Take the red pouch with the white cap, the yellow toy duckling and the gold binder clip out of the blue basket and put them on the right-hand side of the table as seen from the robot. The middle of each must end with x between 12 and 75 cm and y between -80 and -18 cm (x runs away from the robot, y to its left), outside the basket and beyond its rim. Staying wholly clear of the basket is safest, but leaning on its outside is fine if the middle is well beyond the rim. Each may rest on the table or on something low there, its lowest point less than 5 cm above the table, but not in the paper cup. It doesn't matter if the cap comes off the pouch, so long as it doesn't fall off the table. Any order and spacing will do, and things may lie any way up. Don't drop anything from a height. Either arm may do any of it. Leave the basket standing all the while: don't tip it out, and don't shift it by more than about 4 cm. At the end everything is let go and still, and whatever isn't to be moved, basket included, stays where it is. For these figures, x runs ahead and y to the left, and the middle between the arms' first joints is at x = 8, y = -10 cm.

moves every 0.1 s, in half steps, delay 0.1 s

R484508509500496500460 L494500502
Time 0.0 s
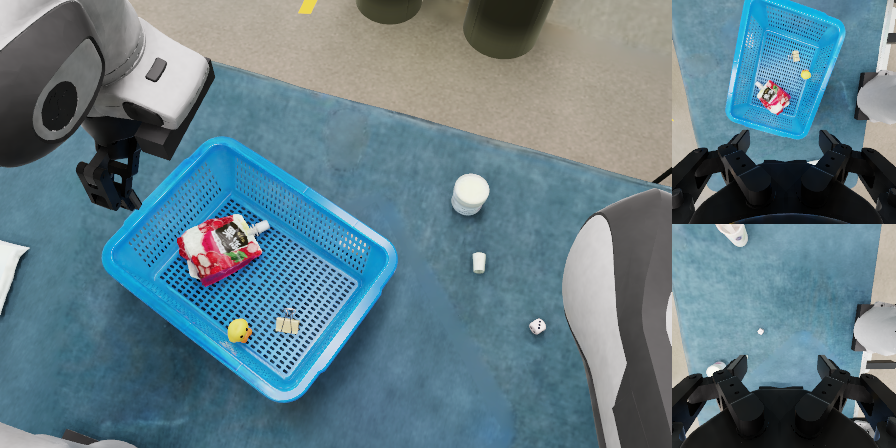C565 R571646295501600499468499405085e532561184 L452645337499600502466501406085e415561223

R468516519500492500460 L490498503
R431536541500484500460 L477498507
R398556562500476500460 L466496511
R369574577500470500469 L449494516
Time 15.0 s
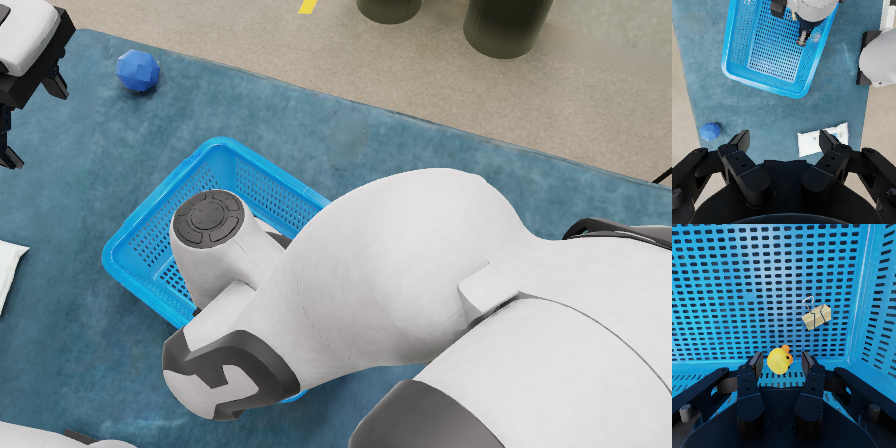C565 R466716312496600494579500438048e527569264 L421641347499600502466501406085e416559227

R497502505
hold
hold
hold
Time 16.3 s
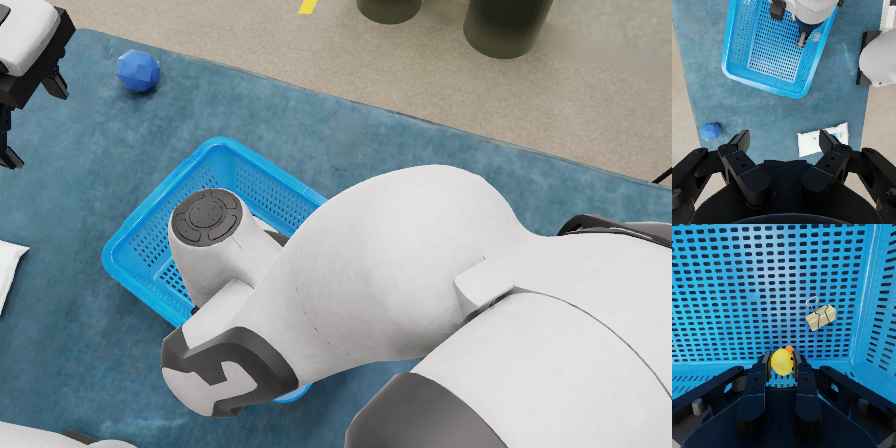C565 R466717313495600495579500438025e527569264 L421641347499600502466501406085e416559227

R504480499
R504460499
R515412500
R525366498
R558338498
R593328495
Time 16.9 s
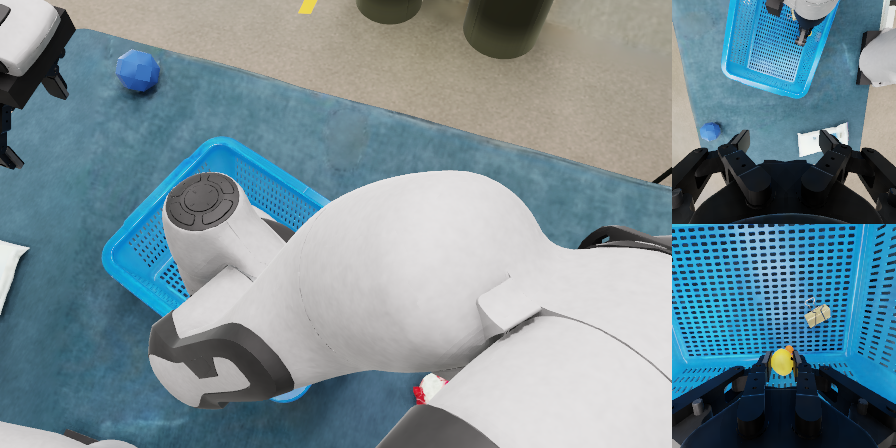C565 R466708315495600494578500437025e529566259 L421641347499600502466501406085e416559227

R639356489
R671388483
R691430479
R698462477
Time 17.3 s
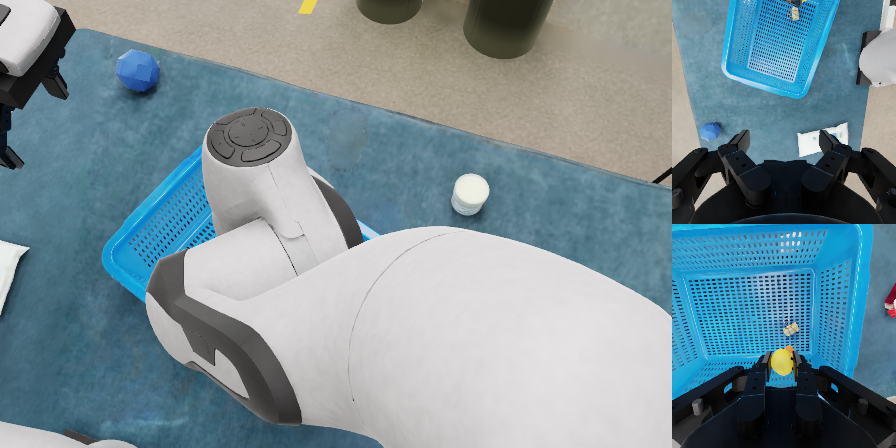C565 R482688317495600494578500437025e534556240 L421641347499600502466501406085e416559227

R698484477
R694496478
R689504480
R683508481
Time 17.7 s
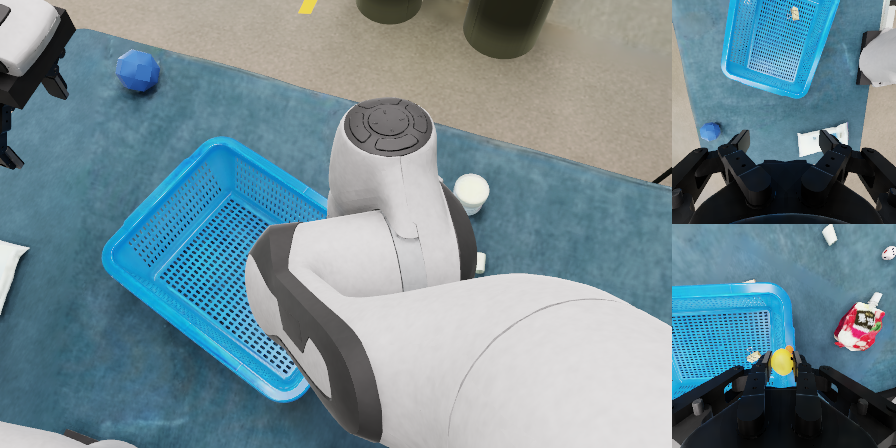C565 R511685318496600494578499437025e536554228 L421641347499600502466501406085e416559227

R675522484
R670536488
R654566491
R641594493
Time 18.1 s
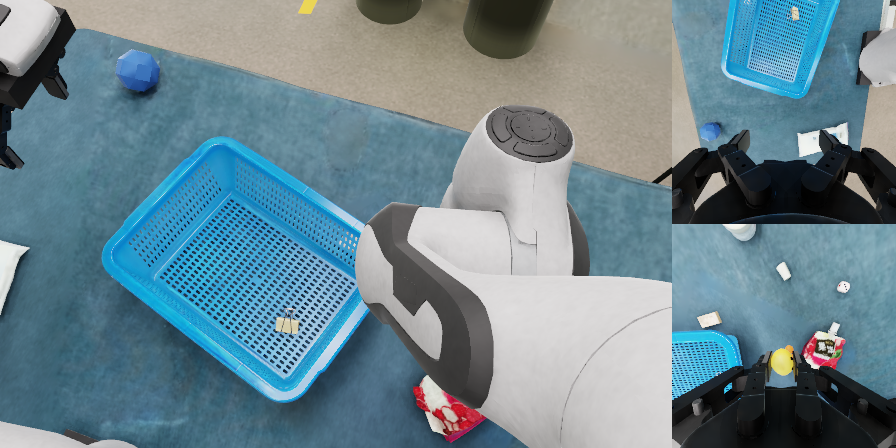C565 R538688317495600494577500436025e540553228 L421641347499600502466501406085e416559227

R603618494
R572630496
R539624498
R520612502
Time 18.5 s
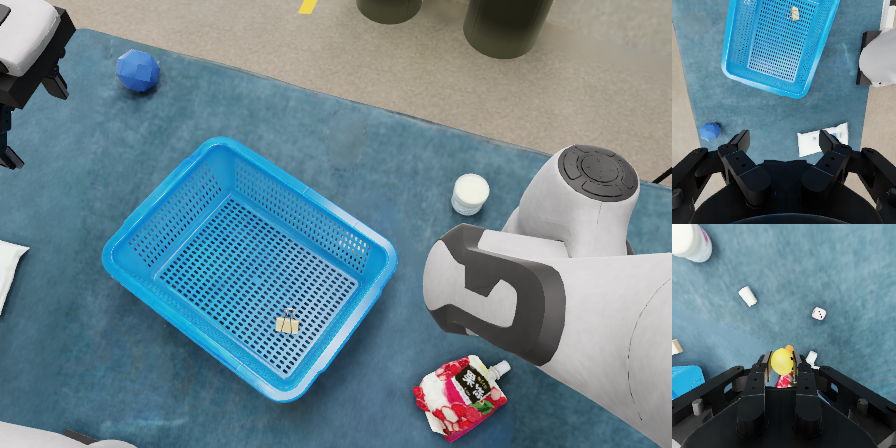C565 R554702316496600495577499436025e547556240 L421641347499600502466501406085e416559227

R508584504
R505562509
R506534511
R505516509
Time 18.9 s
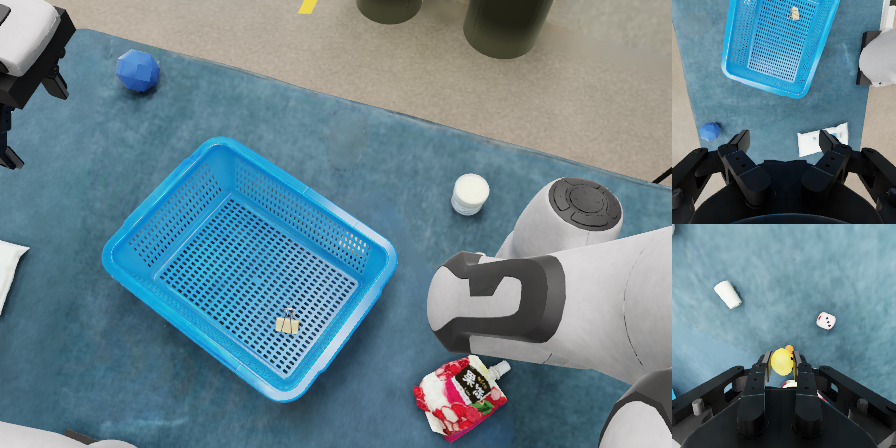C565 R555715315495600493579499438025e552560252 L421641347499600502466501406085e416559227

R505506509
R504500505
R504500505
R503500503
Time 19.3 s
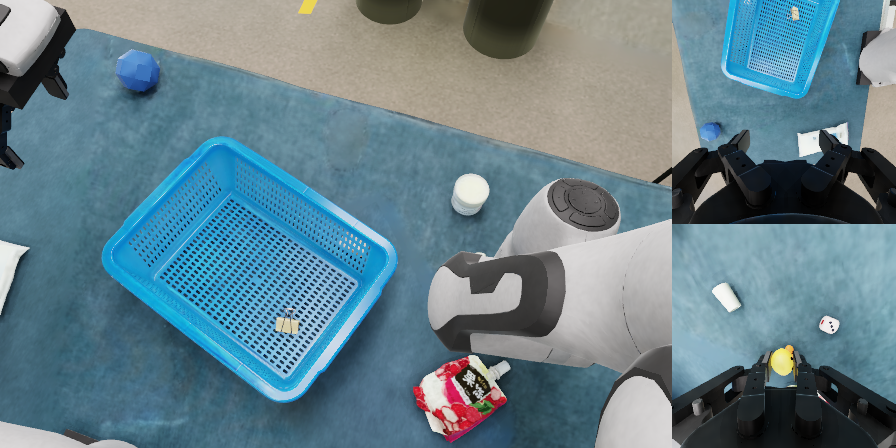C565 R556717316495600494579500438025e553561254 L421641347499600502466501406085e416559227

hold
hold
hold
hold
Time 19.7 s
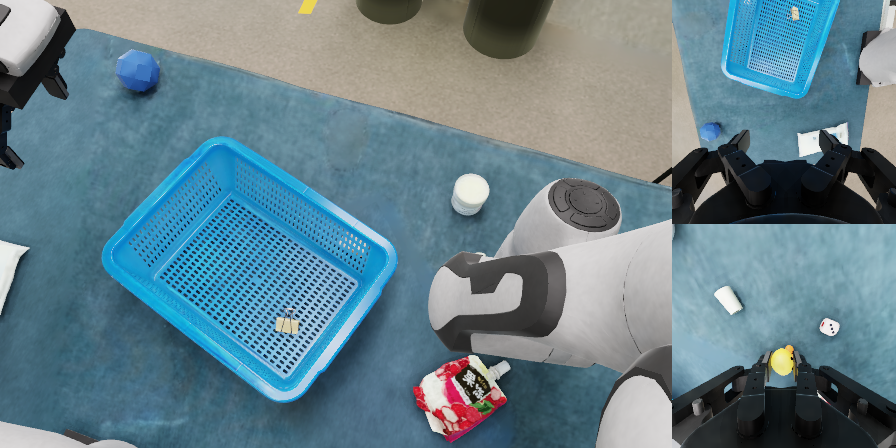C565 R556717317495600495579500438025e553562254 L421641347499600502466501406085e416559227

hold
R497500497
R495500497
R495500497
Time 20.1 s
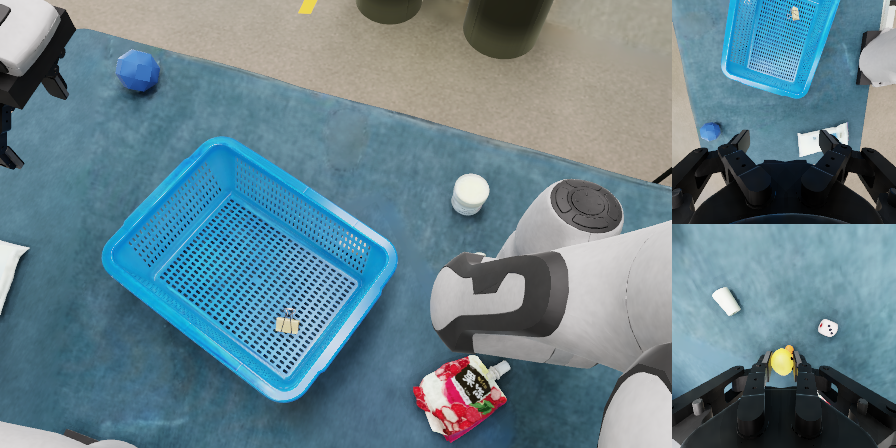C565 R556717316495600495578500438025e553562254 L421641347499600502466501406085e416559227

hold
hold
hold
hold
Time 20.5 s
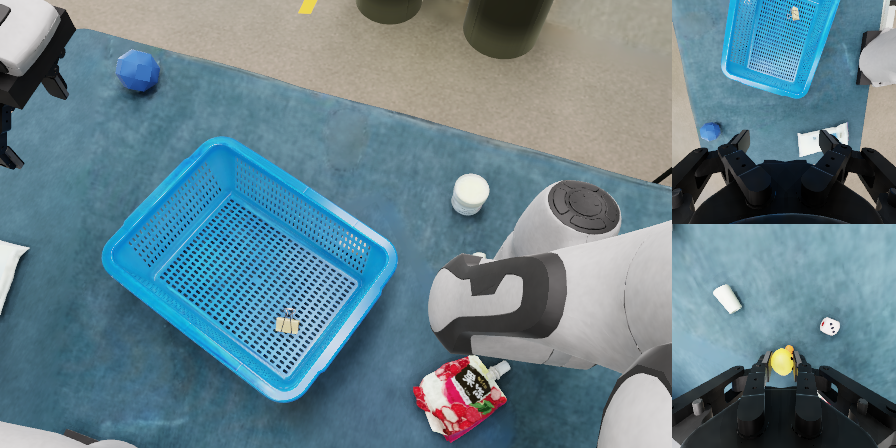C565 R556717316495600495579500438025e553562254 L421641347499600502466501406085e416559227

hold
R500498500499500498523
R500498500499500498523
R500476500500500500523
R500454500500500500515
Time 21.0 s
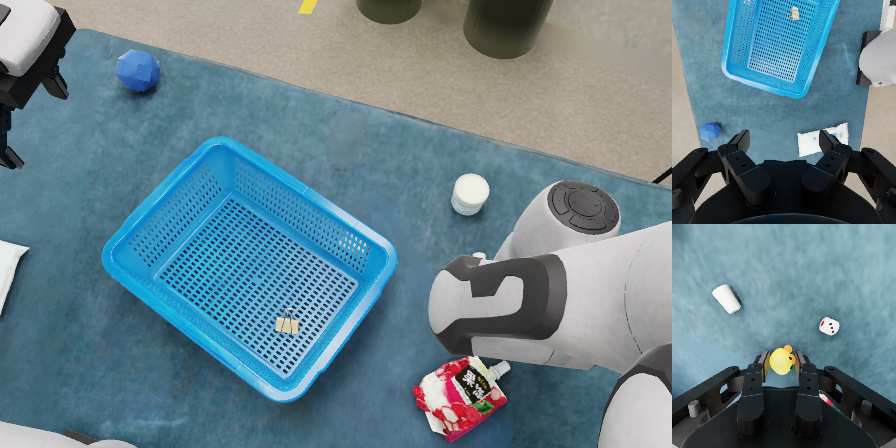C565 R556717316496600495579500438037e553561253 L421641347499600502466501406085e416559227

R496406499500500500506
R491362497
R446348494500488500500
R403348493502478499500
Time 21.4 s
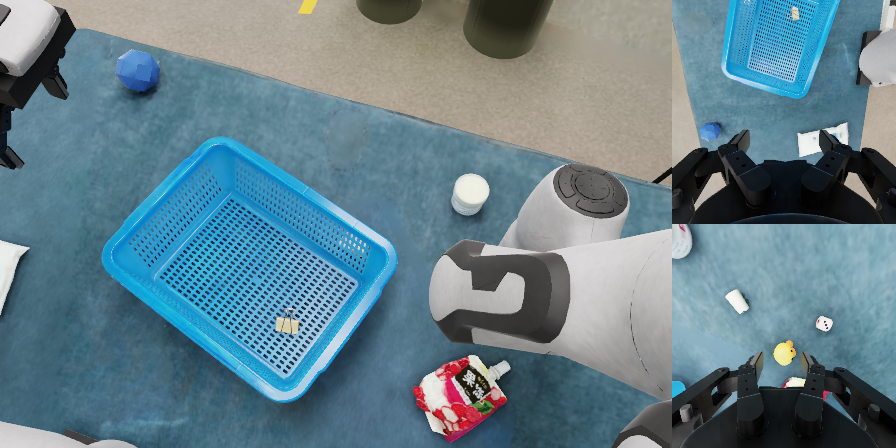C565 R555708317496600494578500438048e550558246 L421641347499600502466501406085e416559227

R355380487504468499500
R322412483504464499500
R308438477503462501500
R306450478501462502500
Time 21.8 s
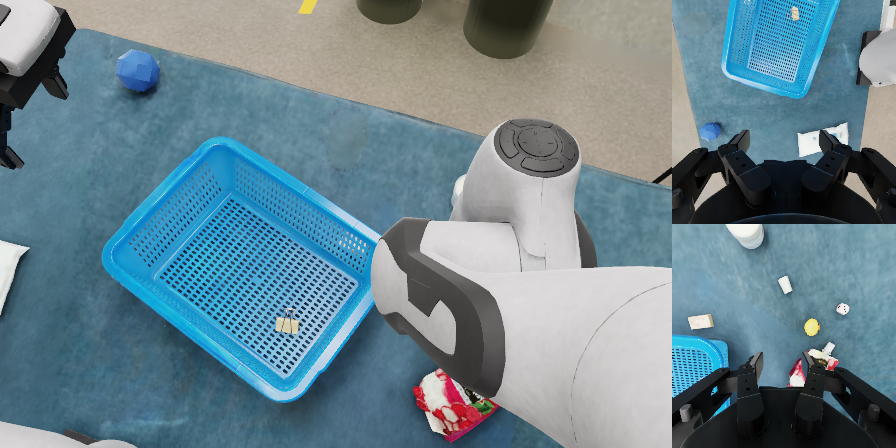C565 R536691319499600497587499450048e540554231 L421641347499600502466501406085e416559227

R311456481501462502500
R312456489501464502500
R313474493501464502500
R314494496499466503500
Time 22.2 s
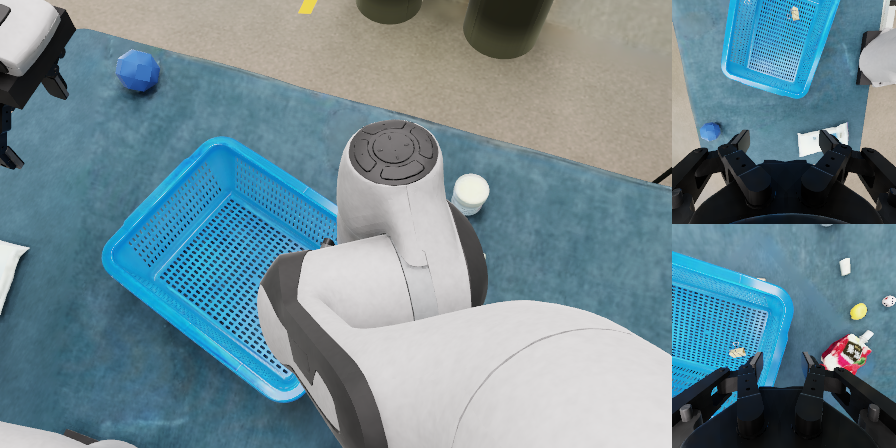C565 R508686317501600500595499469048e535553226 L421641347499600502466501406085e416559227

R346546499496470501500
R379592501494476502500
R425620507495486504500
R454630508493494504500
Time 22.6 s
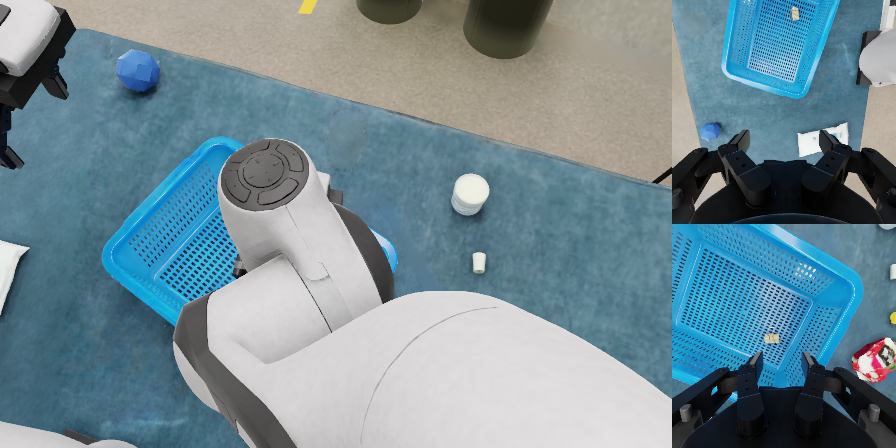C565 R487689315502600503599498483048e533555233 L421641347499600502466501406085e416559227

R473610509491498505500
R482584510493500504500
R483548514
R485522513
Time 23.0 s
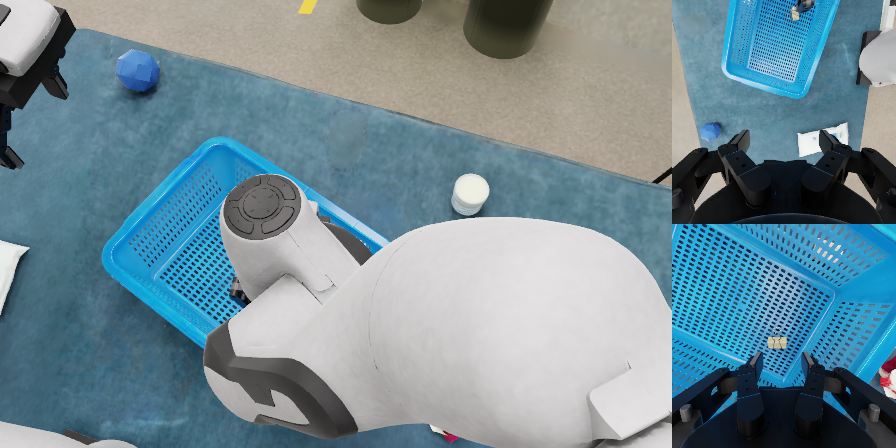C565 R485705315500600500599500485048e535560250 L421641347499600502466501406085e416559227

R487506512
R489500512
R490500509
R494502508
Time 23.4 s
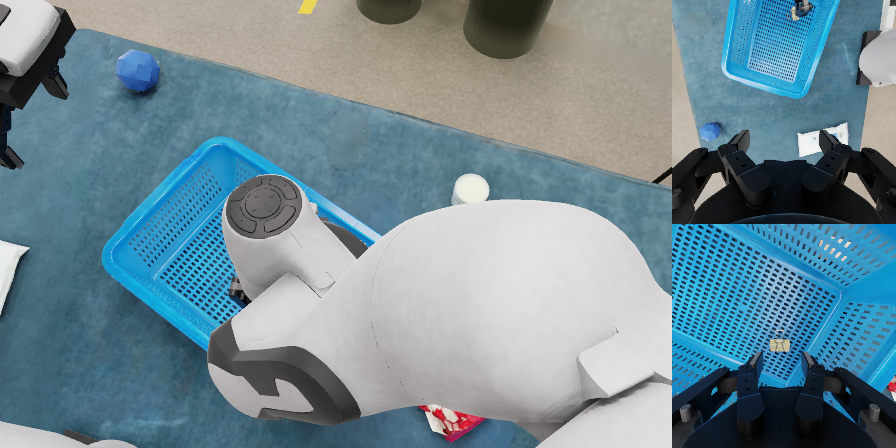C565 R484706315500600500599500485048e535561253 L421641347499600502466501406085e416559227

R496502506
R497502503
hold
hold
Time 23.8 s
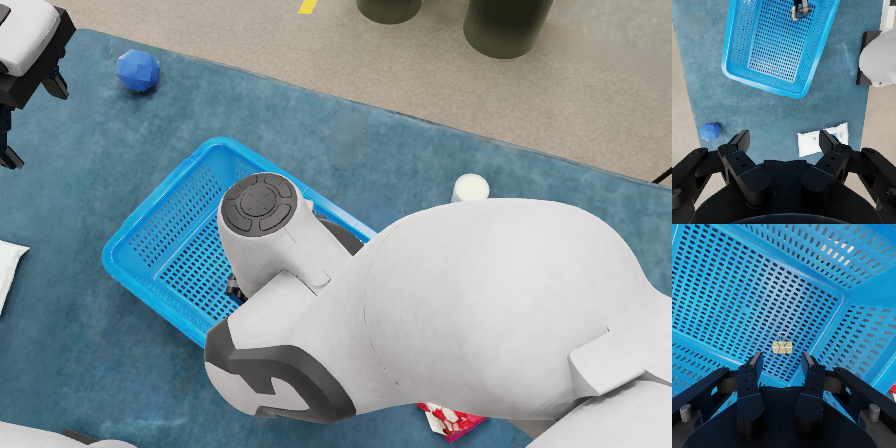C565 R483706316500600500599500485048e534561253 L421641347499600502466501406085e416559227

hold
hold
hold
hold
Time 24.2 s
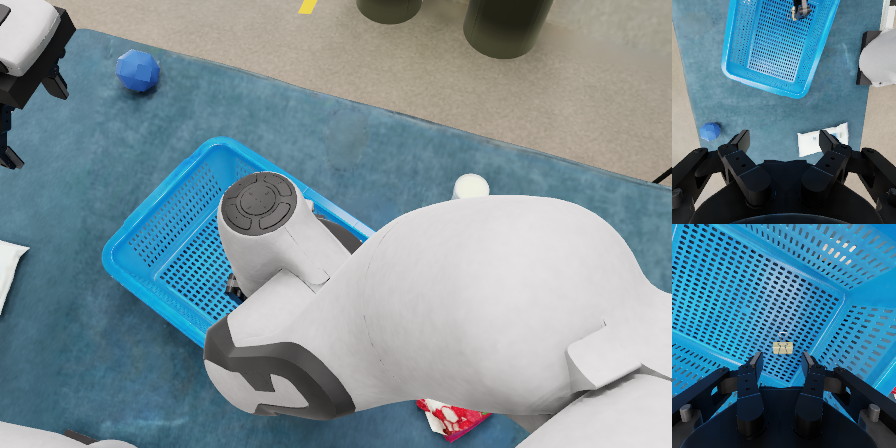C565 R483707316500600500599500485048e534562254 L421641347499600502466501406085e416559227

hold
hold
R500516500
R500530500500502500500
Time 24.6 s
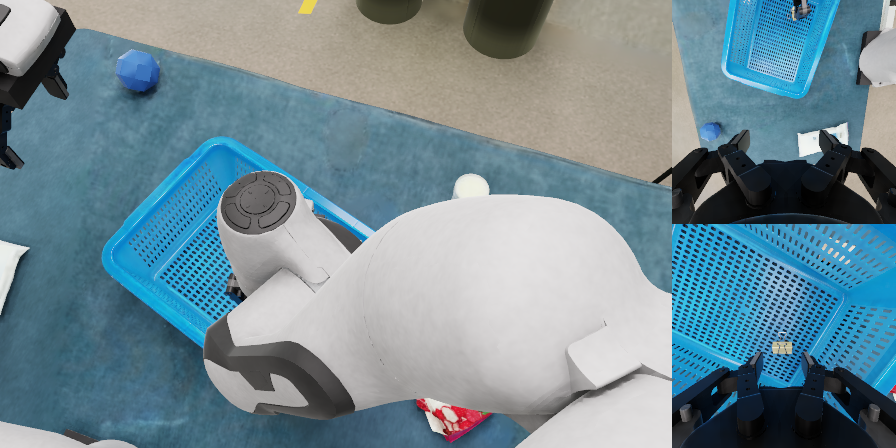C565 R483707316500600500599500485048e534562254 L421641347499600502466501406085e416559227

R499542498
R496544499
R492542502501504504500
R491534505501504504500
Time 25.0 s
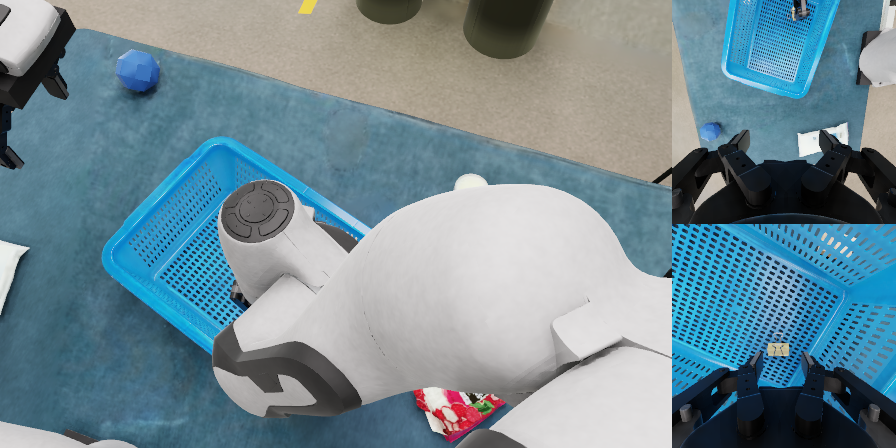C565 R484711316502600499599498485048e534564257 L421641347499600502466501406085e416559227

R491528505
R491524505
R491522505502502506500
R491522505502502506500
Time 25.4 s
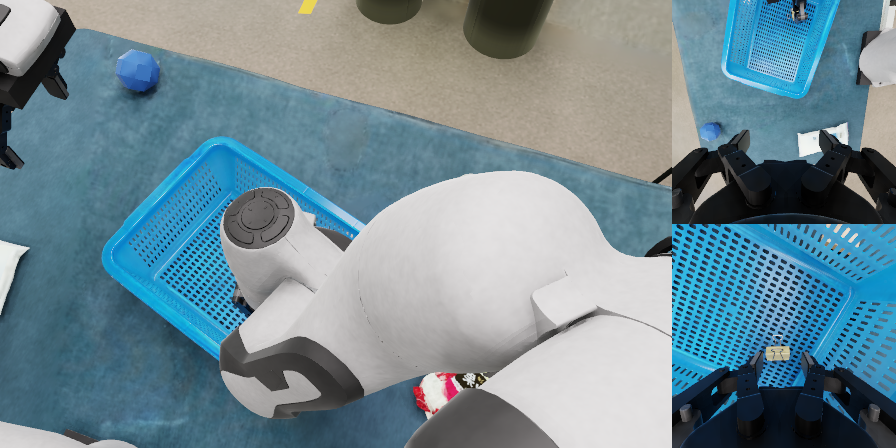C565 R484715316502600499599497483048e533566261 L421641347499600502466501406085e416559227

R491516505
R493512504
R491506505
R491504505
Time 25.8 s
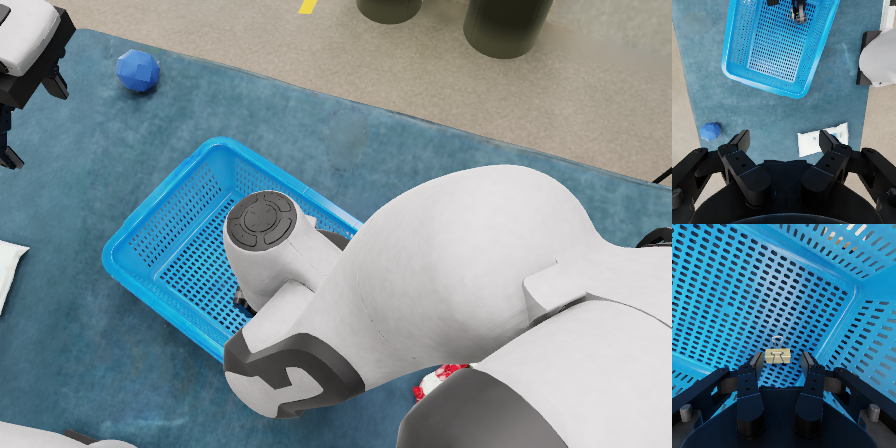C565 R484717316502600498599498483048e533567263 L421641347499600502466501406085e416559227

R493502504
R493502504
R494502502
hold
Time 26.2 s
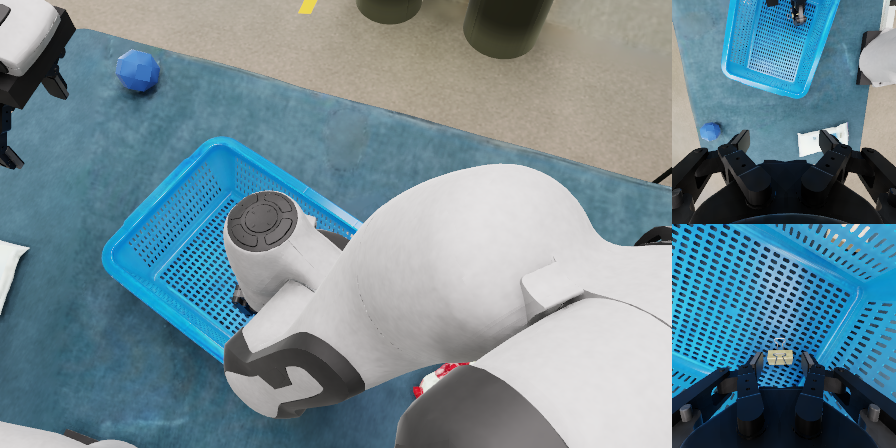C565 R483717316501600499599499483048e533567263 L421641347499600502466501406085e416559227

hold
hold
hold
hold
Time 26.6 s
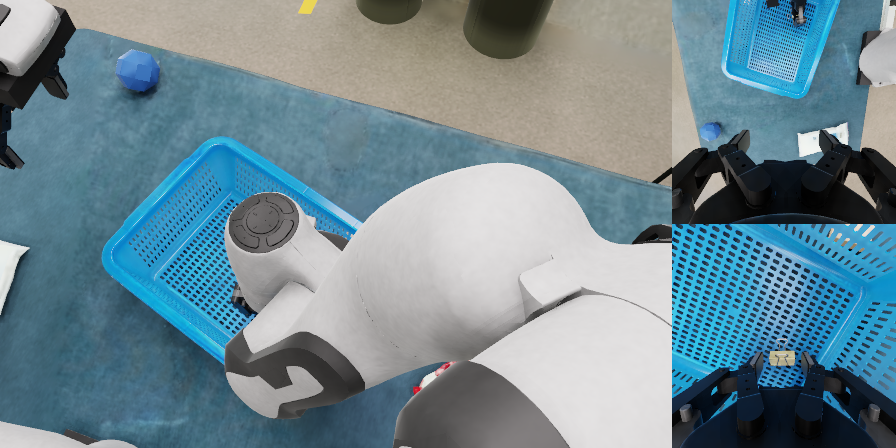C565 R483718316500600499598500483048e533567263 L421641347499600502466501406085e416559227

R502500499500500500460
R502500499500500500460
R502500499500500500460
R501500497500500500465
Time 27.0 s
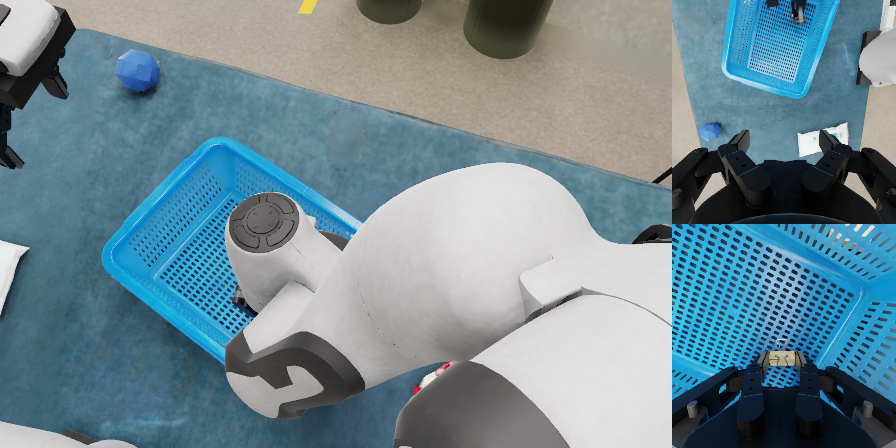C565 R483718316500600499598500483032e533567263 L421641347499600502466501406085e416559227

R501500497500500500470
R501500497500500500470
R501476497500500500470
R501454497
R510400499
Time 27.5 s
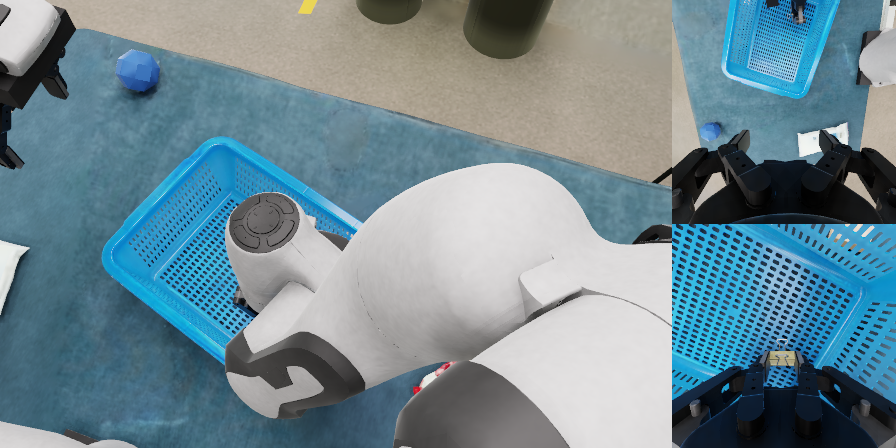C565 R483718316500600500598500483030e533567262 L421641347499600502466501406085e416559227

R521350500
R554318506
R582306507503498495490
R624338509502496493490
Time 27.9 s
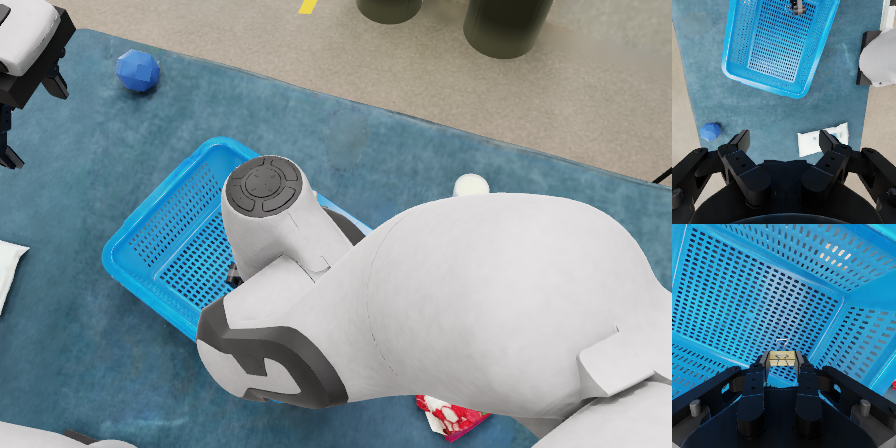C565 R483701319498600499598502481030e535560251 L421641347499600502466501406085e416559227

R654376510500496494490
R678436510
R688482516
R688522518
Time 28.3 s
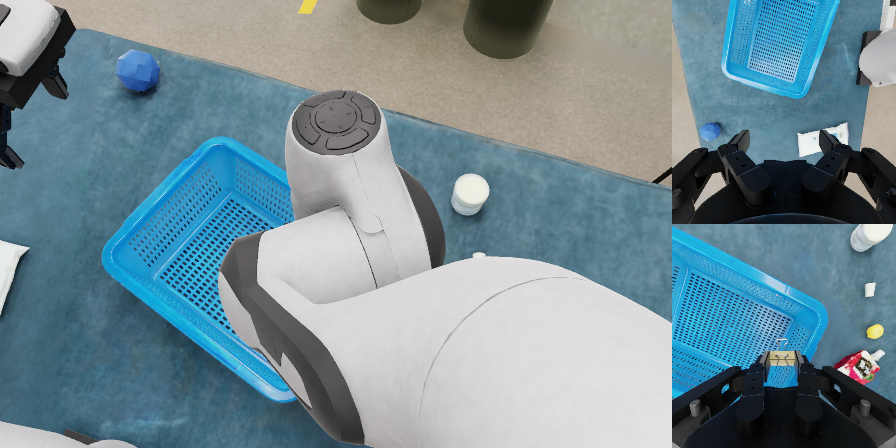C565 R505683324501600502598499481030e536554231 L421641347499600502466501406085e416559227

R683542521495496504490
R675550528497496505490
R671556536497494503490
R670560540499494503490
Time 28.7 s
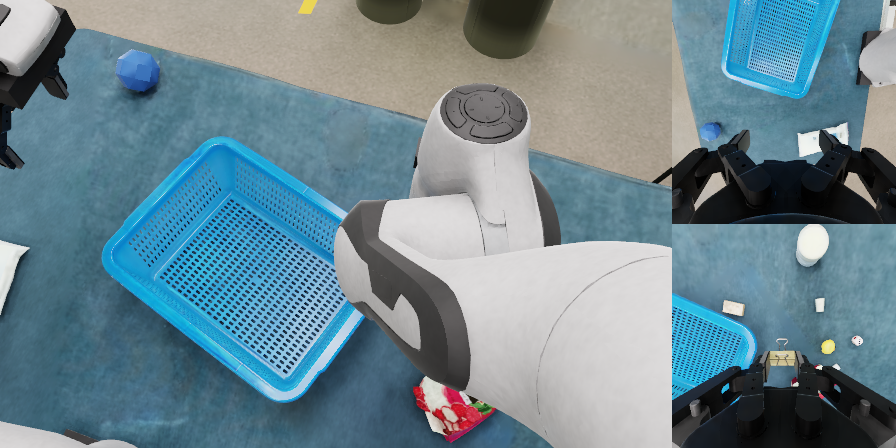C565 R534687328501600501598499480030e541554234 L421641347499600502466501406085e416559227

R670562545499494503490
R665568550497494503490
R664574555497494503490
R645584554497494503490
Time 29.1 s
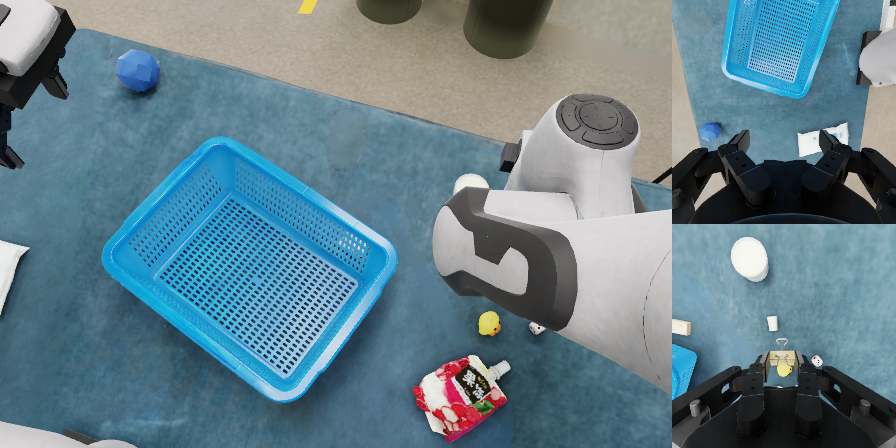C565 R561696331502600501598498480030e549557244 L421641347499600502466501406085e416559227

R628592552499494504490
R592596544499494504490
R564596536499494504490
R534580529499494503490
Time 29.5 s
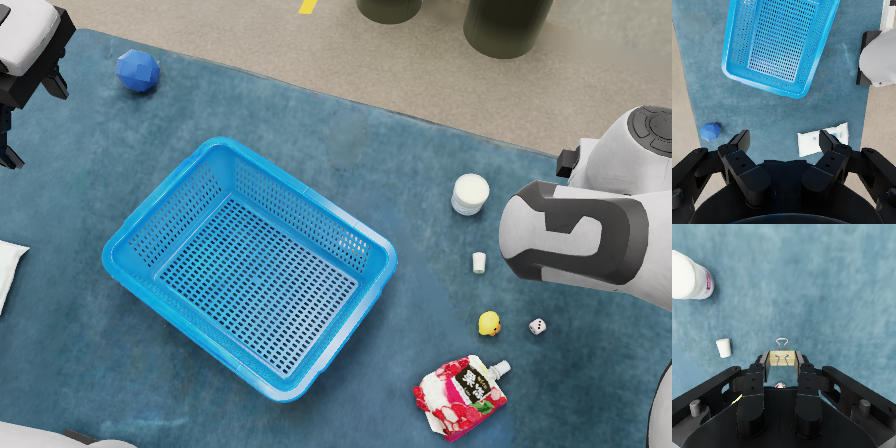C565 R580708336502600500598499480030e560564256 L421641347499600502466501406085e416559227

R516562524499494503490
R507536521501494502490
R504516520
R505504515
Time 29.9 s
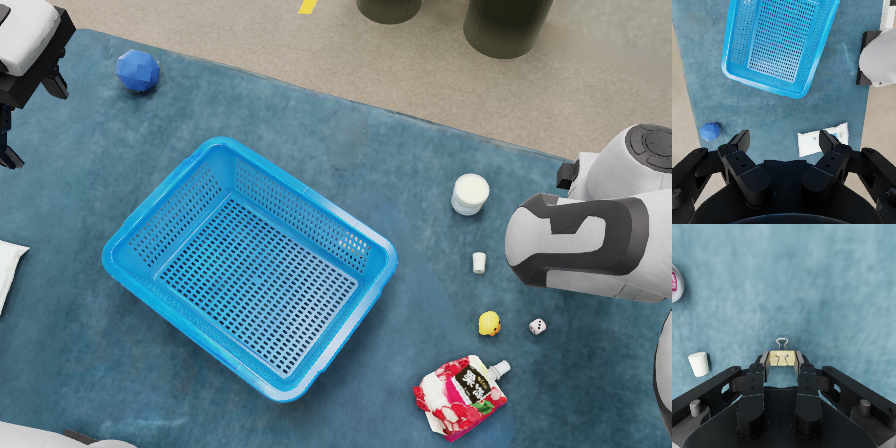C565 R582718337501600500598499481030e564569263 L421641347499600502466501406085e416559227

R504498513
R504498511
R504498511
R503498510
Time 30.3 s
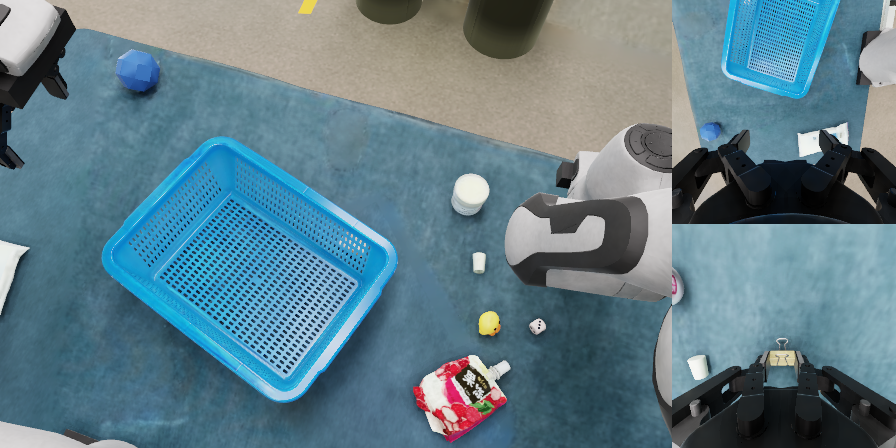C565 R583718338501600500598499481030e565570263 L421641347499600502466501406085e416559227

R502500506
hold
hold
hold
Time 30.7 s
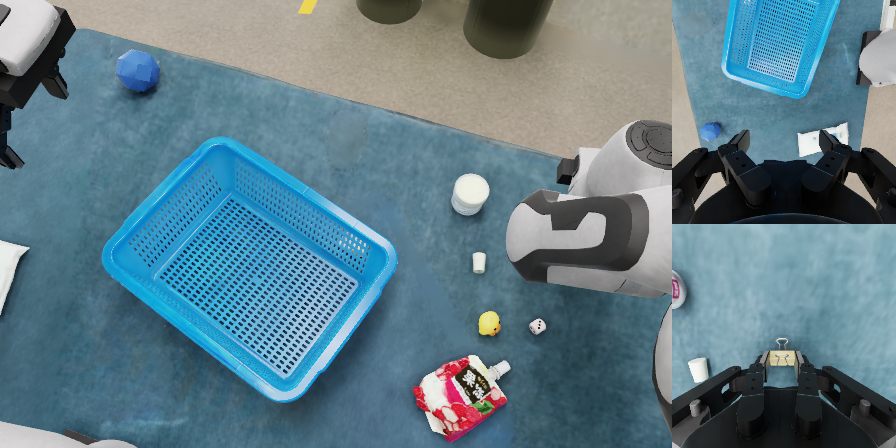C565 R583718339501600501598499482030e565570264 L421641347499600502466501406085e416559227

hold
hold
hold
hold
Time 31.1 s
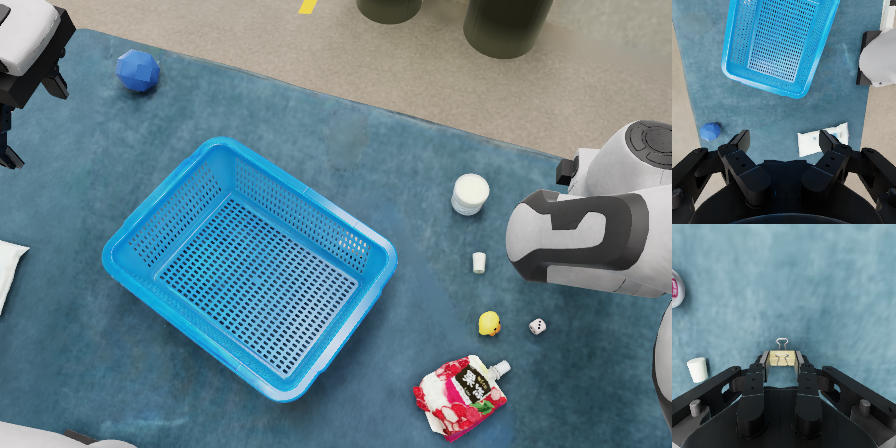C565 R583718339501600500598499483030e565570264 L421641347499600502466501406085e416559227

R499498498499500503540
R499498498499500503540
R500480500500500500540
R498462501500502500540
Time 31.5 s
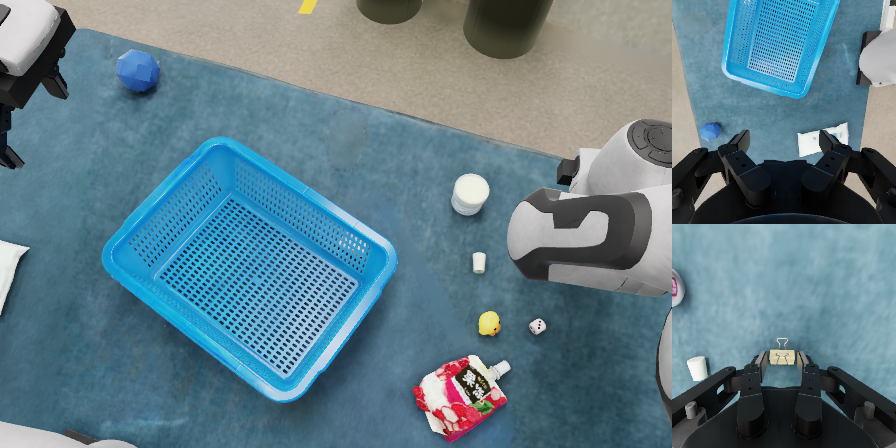C565 R583718339500600500599500483043e565570263 L421641347499600502466501406085e416559227

R497420499500502500538
R497380497500502500529
R496350495502500499520
R498336492502500499512
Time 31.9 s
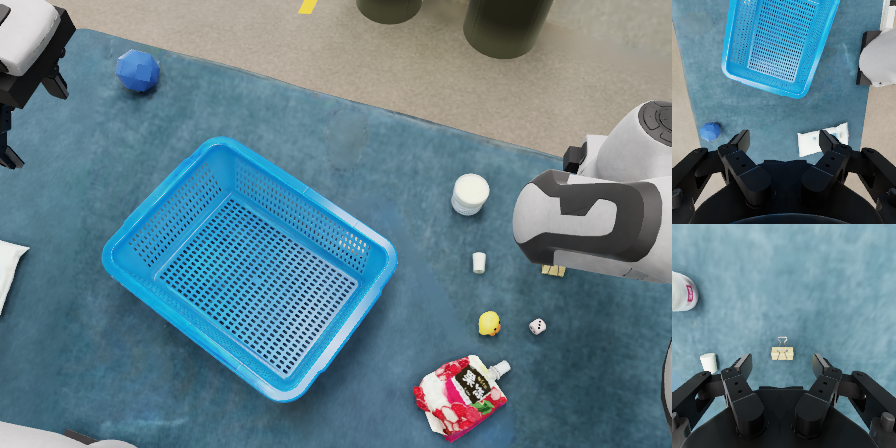C565 R584710340500600499598500483078e563567259 L421641347499600502466501406085e416559227

R496376487
R493426485
R493470483
R493498483
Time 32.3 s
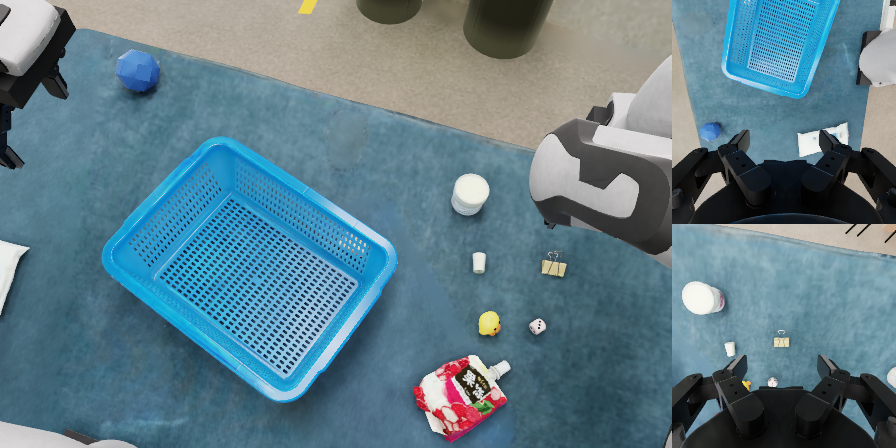C565 R584691341501600500599499483085e558560249 L421641347499600502466501406085e416559227

R493508483
R493506485
R495502491
R497498497
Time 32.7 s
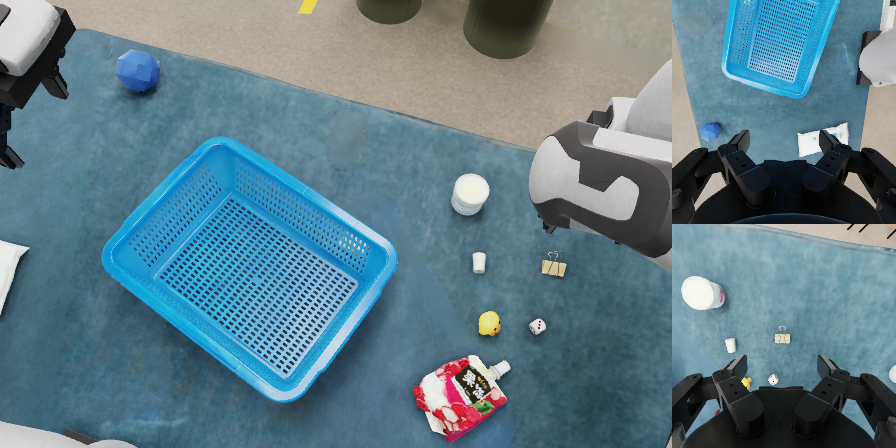C565 R583692339500600499599500483085e557560249 L421641347499600502466501406085e416559227

R498494501
R501492502
R501494502
R500496500
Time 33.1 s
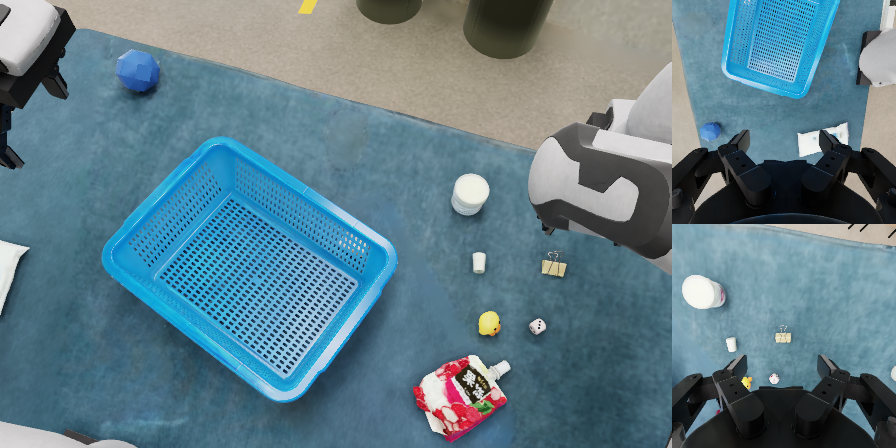C565 R583692339500600499598500483085e557560248 L421641347499600502466501406085e416559227

hold
hold
hold
hold
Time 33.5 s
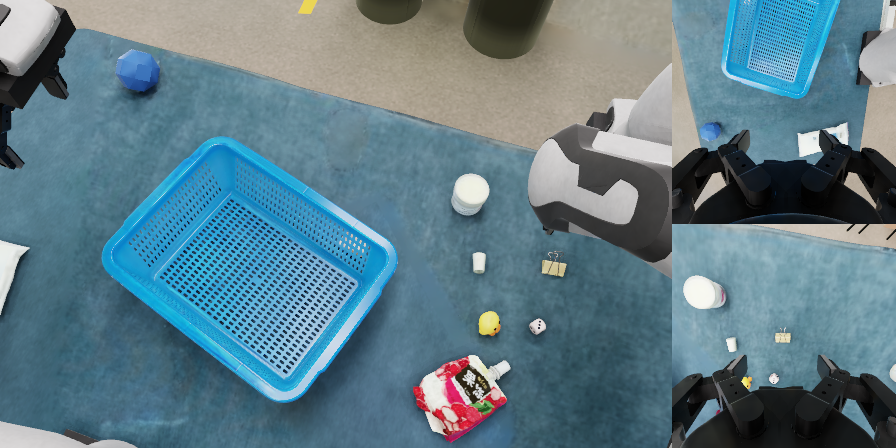C565 R583691339500600500598500483085e557559248 L421641347499600502466501406085e416559227

hold
hold
hold
hold
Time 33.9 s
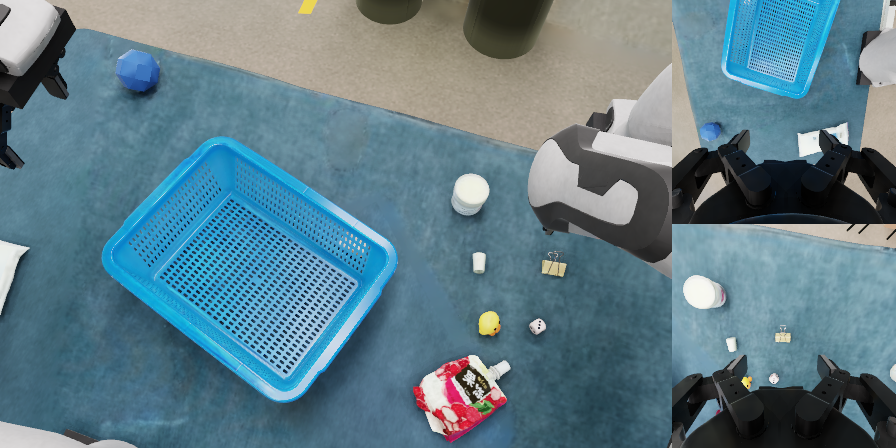C565 R583691339500600500598500483085e557559248 L421641347499600502466501406085e416559227

hold
hold
hold
hold
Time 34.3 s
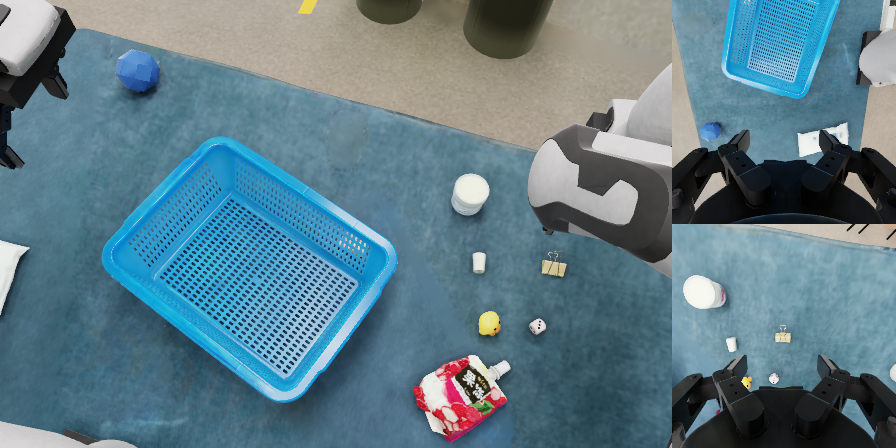C565 R583691339500600500598500483085e557559248 L421641347499600502466501406085e416559227

hold
hold
hold
